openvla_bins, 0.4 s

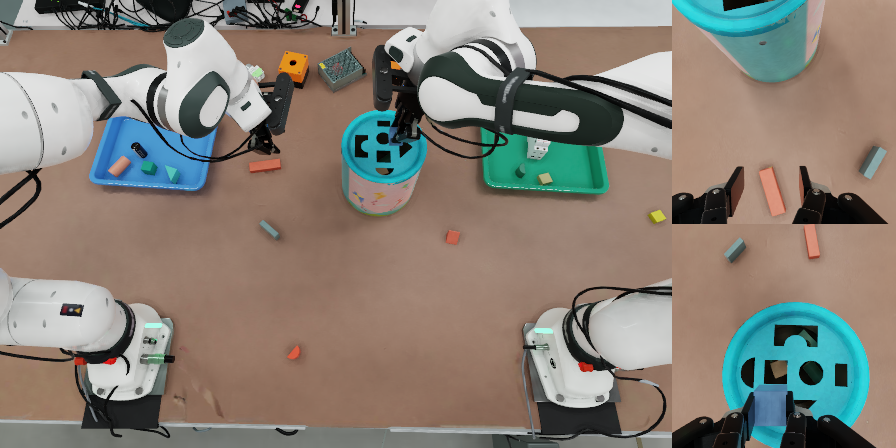R 131 -196 861, -19 36 91, 0 -93 37, 29. L -138 -198 946, 28 30 91, -18 95 -25, 52. Camera 1024, -2 -36 -93

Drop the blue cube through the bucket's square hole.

121 136 143 128 128 128 0 84 128 142 131 118 138 148
